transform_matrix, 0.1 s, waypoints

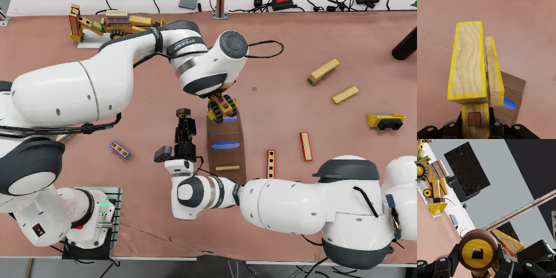R 312 134 244, 100 4 6, -4 -48 88, 51. L 388 34 254, 19 14 -97, 43 -90 -5, 33. Camera -49 27 1057, 31 3 -95, 0 -100 -3
right matrix: -0.060 -0.035 0.998 0.312 0.875 -0.483 0.036 0.134 0.480 0.875 0.060 0.244; gripper: 0.051
left matrix: 0.881 0.434 0.188 0.388 0.413 -0.899 0.143 0.034 0.231 -0.048 -0.972 0.254; gripper: 0.033

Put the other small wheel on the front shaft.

right matrix: -0.061 -0.036 0.997 0.312 0.874 -0.484 0.036 0.135 0.481 0.874 0.061 0.244; gripper: 0.011
left matrix: 0.608 0.789 0.093 0.383 0.763 -0.612 0.209 0.025 0.222 -0.056 -0.973 0.240; gripper: 0.000
